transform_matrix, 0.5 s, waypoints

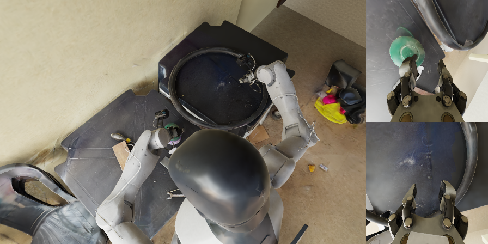R 389 -669 157, 55 -13 -83, -18 -98 4, 58. L 420 -185 129, 10 -63 -77, -58 -67 47, 48. Camera 59 127 1198, 32 -31 -90, -69 -72 0
right matrix: 0.818 -0.177 0.548 0.389 -0.123 -0.983 -0.134 -0.669 0.562 0.042 -0.826 0.157; gripper: 0.058
left matrix: 0.809 -0.578 0.102 0.420 -0.396 -0.667 -0.631 -0.185 0.433 0.470 -0.769 0.129; gripper: 0.048

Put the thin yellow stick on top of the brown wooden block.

right matrix: 0.877 0.016 0.481 0.412 0.037 -0.999 -0.034 -0.551 0.480 0.047 -0.876 0.165; gripper: 0.060
left matrix: 0.480 -0.877 -0.034 0.360 -0.745 -0.386 -0.544 -0.115 0.464 0.286 -0.838 0.107; gripper: 0.039
